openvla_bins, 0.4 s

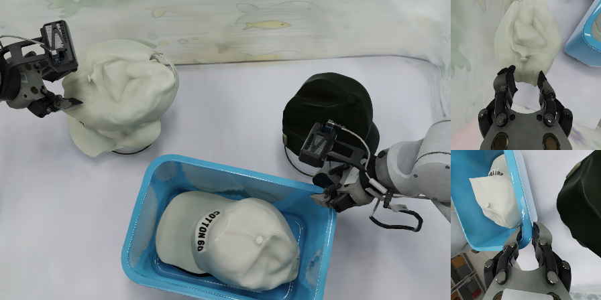R 160 75 877, -59 26 76, 44 -69 58, 21. L -260 -103 854, 54 -3 84, 31 94 -16, 43. Camera 1034, 0 -29 -96

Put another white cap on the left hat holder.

128 128 128 128 128 128 0 132 140 109 126 122 136 93
